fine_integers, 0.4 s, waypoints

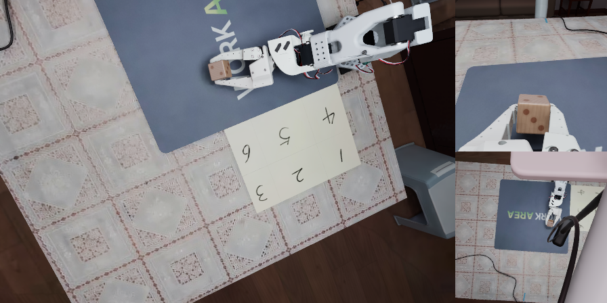R 270 -51 54, 90 -16 -41, -17 -98 2, 29. Camera 398 -40 622, -15 21 -97, -90 38 22
27006,-5085,5392,25427,-2056,16406,2886

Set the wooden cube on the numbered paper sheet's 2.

23549,6643,4646,26605,3858,19010,1888
